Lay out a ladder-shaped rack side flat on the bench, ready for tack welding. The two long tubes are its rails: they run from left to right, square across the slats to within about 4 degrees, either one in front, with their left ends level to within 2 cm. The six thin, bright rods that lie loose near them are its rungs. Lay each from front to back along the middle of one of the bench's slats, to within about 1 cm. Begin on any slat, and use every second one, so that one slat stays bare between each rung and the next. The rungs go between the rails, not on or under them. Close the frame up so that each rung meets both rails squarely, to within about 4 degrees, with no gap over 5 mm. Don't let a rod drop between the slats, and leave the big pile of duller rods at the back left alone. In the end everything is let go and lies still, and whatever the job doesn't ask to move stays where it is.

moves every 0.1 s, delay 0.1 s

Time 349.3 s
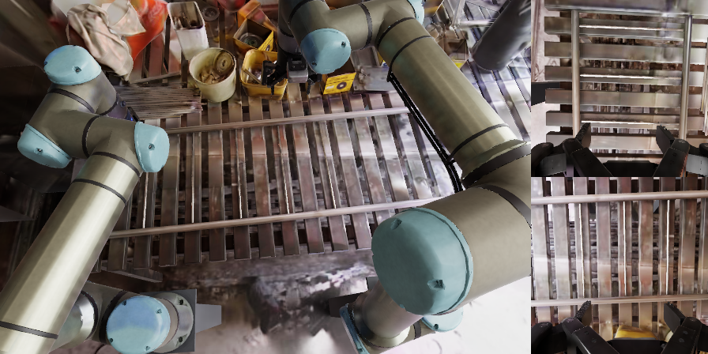C567 R515670384500600500400500493088 L417679345500600500490500599084

L499491507
L500501500
hold
hold
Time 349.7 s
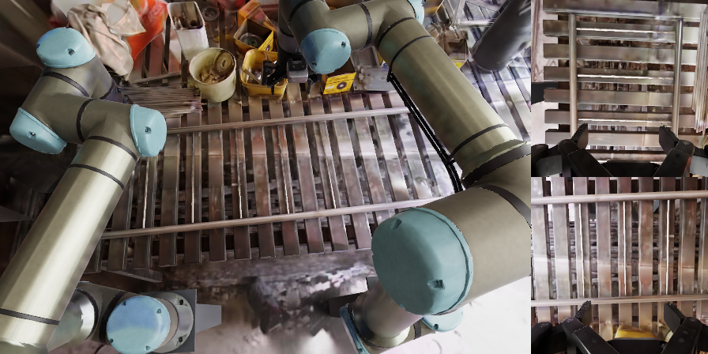C567 R515670384500600500400500493088 L417675348500600500490500599087

hold
hold
hold
hold
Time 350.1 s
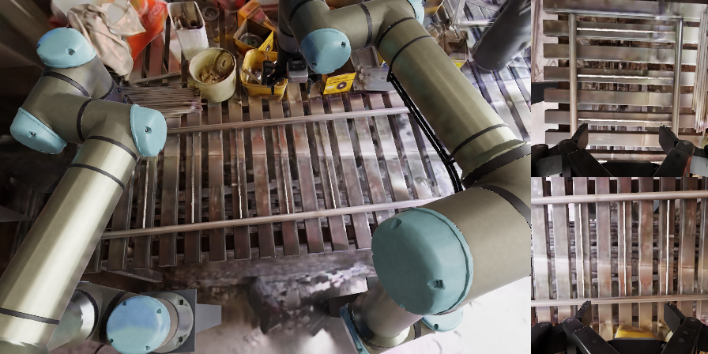C567 R515670384500600500400500493088 L417675348500600500490500599087

hold
hold
hold
hold
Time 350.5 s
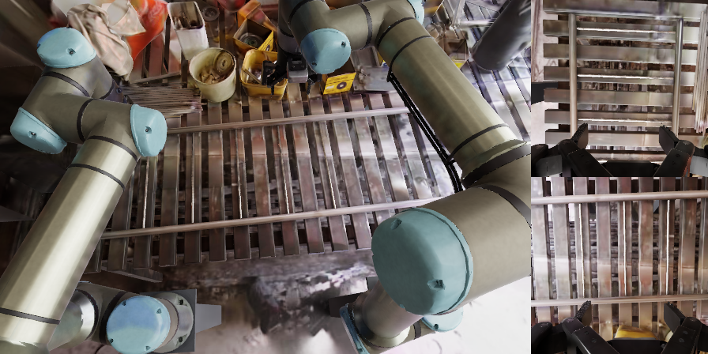C567 R515670384500600500400500493088 L417675348500600500490500599087

hold
hold
hold
hold
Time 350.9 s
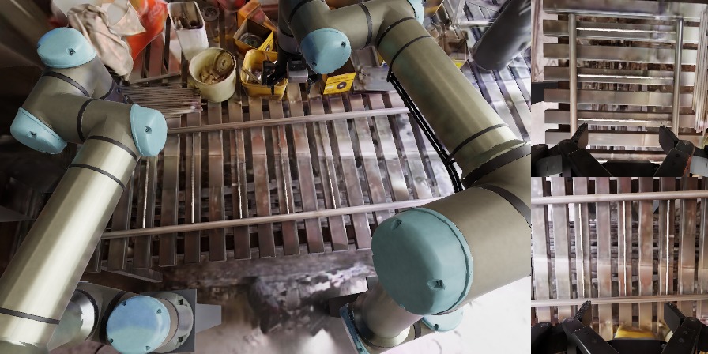C567 R515670384500600500400500493088 L417675348500600500490500599087

done
